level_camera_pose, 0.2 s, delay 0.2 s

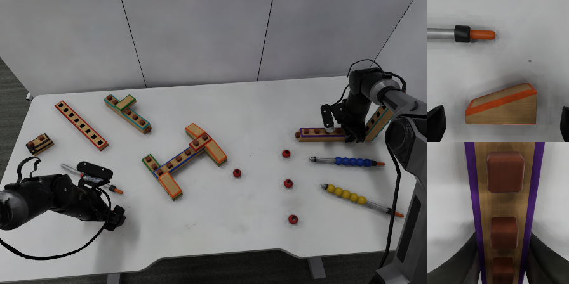R 397 684 467, 18 98 -1, -1 1 100, 31. L -279 652 218, 7 99 16, 92 -1 -38, 94. Camera 704, -1 84 54, 100 1 0
R599671367518598499499501600031 L430663304507599516592499462094

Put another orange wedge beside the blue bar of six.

R598665367517598501499499600000 L430666304507599515592499461094
